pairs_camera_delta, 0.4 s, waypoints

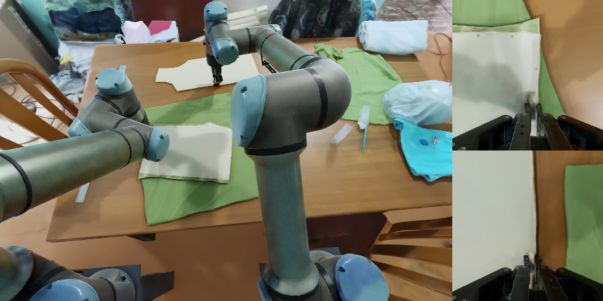R -43 -296 971, -3 45 89, 22 87 -44, 9. L -284 -26 815, -3 46 89, -100 -8 1, 9. Camera 749, 3 -45 -89

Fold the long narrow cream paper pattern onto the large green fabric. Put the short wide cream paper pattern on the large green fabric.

R: rotation rx=+0.0 ry=+0.2 rz=-0.6 grip=-8 | L: position x=+0 y=+0 z=+1 rotation rx=-0.1 ry=+0.0 rz=+0.0 grip=-9
